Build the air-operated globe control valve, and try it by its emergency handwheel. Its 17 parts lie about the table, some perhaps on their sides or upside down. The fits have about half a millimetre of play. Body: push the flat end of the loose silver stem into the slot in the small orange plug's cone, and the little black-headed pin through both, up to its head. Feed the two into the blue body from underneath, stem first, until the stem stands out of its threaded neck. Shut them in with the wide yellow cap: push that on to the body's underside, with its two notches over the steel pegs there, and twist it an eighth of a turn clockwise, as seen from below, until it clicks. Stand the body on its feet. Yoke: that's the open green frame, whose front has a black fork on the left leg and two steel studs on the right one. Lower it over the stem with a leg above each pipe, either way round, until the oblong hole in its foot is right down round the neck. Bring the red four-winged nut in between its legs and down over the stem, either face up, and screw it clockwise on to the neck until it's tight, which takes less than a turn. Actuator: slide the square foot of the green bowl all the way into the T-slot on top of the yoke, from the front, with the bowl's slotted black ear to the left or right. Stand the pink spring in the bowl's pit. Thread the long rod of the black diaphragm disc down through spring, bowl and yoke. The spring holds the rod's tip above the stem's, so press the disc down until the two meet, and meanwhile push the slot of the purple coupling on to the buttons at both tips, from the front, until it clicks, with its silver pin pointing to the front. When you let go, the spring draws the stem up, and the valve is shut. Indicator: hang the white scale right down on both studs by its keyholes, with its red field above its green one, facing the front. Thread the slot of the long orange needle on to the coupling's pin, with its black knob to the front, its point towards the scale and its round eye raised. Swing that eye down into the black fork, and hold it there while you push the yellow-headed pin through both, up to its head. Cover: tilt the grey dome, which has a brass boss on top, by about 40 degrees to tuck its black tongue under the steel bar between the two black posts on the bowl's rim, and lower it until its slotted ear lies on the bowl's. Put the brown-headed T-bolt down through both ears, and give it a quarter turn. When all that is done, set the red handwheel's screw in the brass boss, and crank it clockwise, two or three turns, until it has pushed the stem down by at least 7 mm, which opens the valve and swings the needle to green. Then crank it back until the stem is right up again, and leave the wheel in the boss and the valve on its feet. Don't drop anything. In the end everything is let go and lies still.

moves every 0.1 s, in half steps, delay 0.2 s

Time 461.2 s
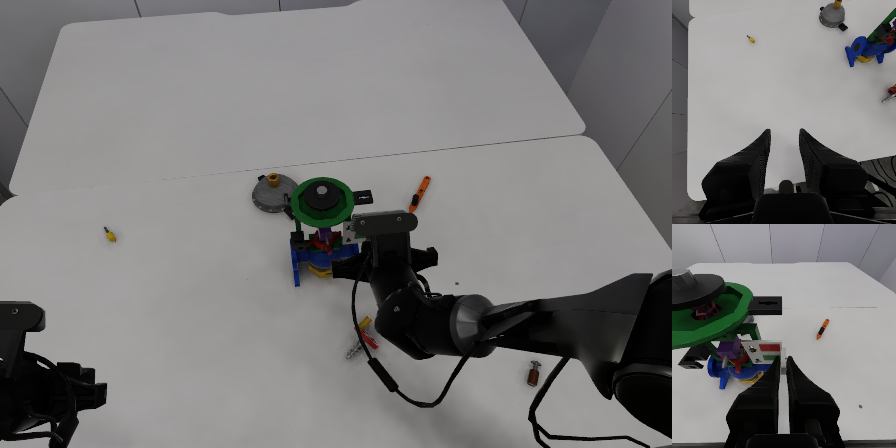C553 R515645355489550586599501513005 L426630296500587550600500500034

R500500502
R500500504
R499500506
R499498508
R497498508
R497496508
R495496508
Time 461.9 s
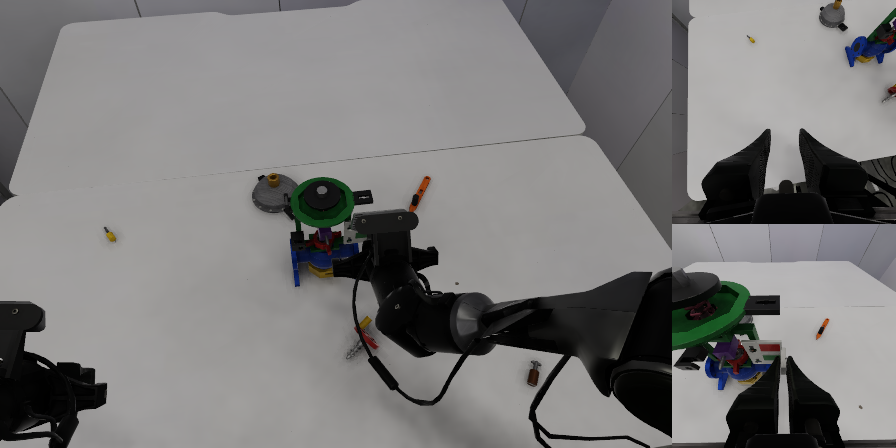C553 R515645356489550586599501512005 L426630296500587550600500500034

R497498508
R497498506
R498498504
R498498504
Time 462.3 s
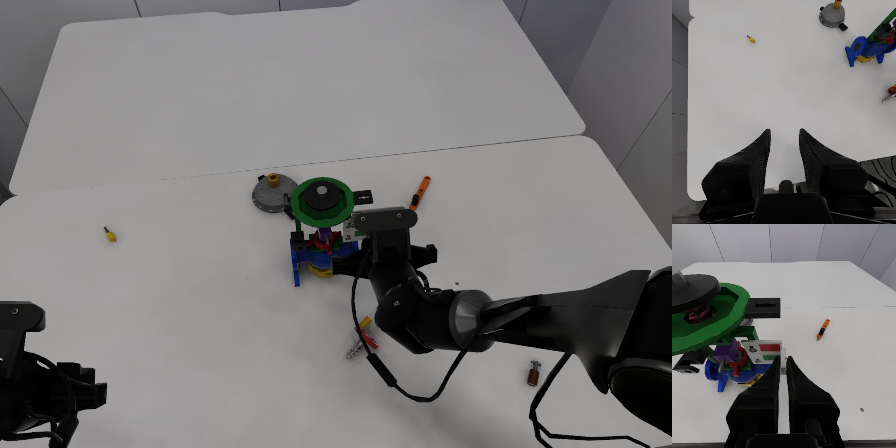C553 R515645357489550586599501512005 L426630296500587550600500500034

R498498504
hold
hold
hold
hold
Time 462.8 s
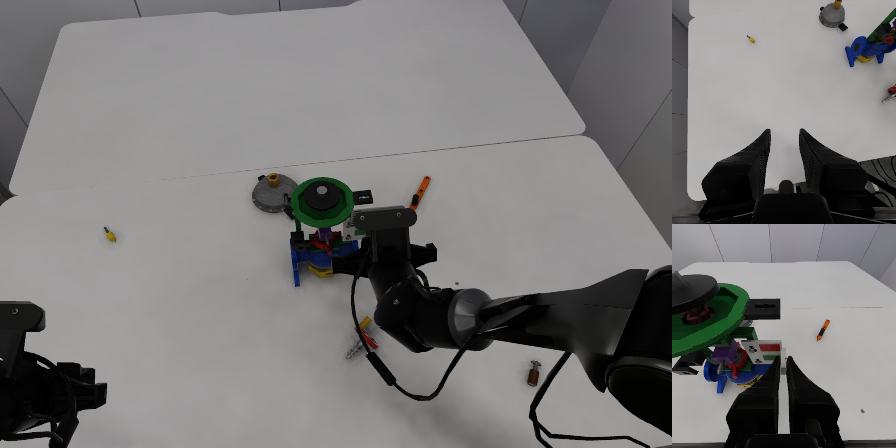C553 R515645357489550586599501512005 L426630296500587550600500500034

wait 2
R498498498
hold
R498498500
R498498502
R500498504
R502500504
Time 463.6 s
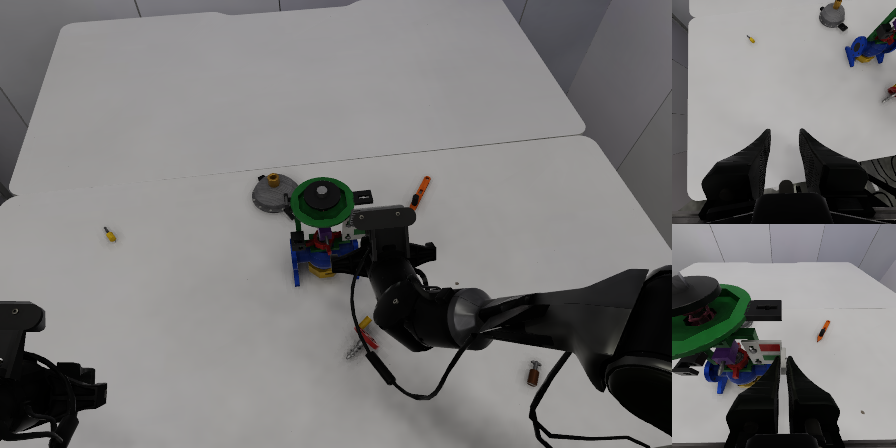C553 R514645358489550586599500513005 L426630296500587550600500500034

R502502504
R502502504
hold
hold
